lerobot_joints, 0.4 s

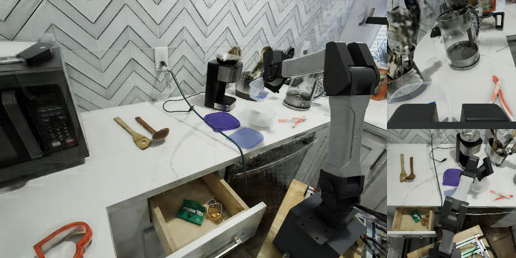R joints -19 114 90 -8 47 41, 475 -274 169, 32 -88 -36, -94 -23 -27, 4. Camera -73 503 474, 72 -44 -53, -49 -87 5
{"j1.pos": -18.9, "j2.pos": 114.0, "j3.pos": 90.2, "j4.pos": -7.7, "j5.pos": 46.8, "j6.pos": 40.6, "grip.pos": 6}

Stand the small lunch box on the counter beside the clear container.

{"j1.pos": -24.9, "j2.pos": 124.9, "j3.pos": 104.7, "j4.pos": -8.4, "j5.pos": 42.4, "j6.pos": 35.1, "grip.pos": 0}
